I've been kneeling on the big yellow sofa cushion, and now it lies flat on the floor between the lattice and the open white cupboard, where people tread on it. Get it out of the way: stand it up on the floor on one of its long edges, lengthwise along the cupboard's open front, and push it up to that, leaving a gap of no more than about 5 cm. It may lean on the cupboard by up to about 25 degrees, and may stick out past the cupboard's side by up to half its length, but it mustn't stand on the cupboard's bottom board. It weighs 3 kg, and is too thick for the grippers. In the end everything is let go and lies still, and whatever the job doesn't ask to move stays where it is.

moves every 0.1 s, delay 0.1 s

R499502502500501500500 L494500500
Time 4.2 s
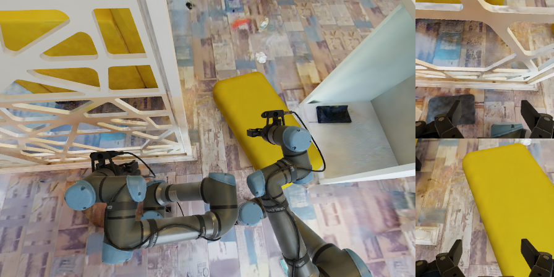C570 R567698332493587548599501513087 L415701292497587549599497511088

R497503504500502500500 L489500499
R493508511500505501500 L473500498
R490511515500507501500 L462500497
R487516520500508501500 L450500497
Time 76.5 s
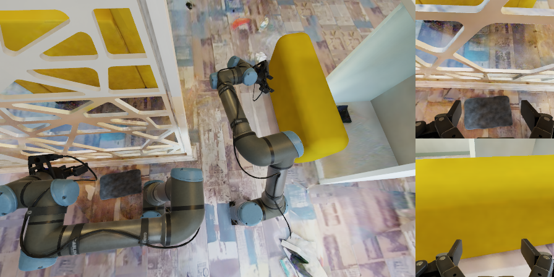C570 R607726415587550495495500400087 L366701288497587549599497511087

hold
hold
hold
hold
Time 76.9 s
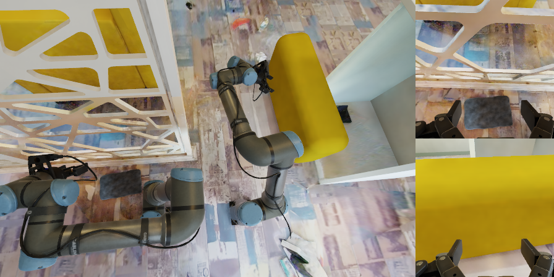C570 R607726415587550495495500400087 L366701288497587549599497511087

done
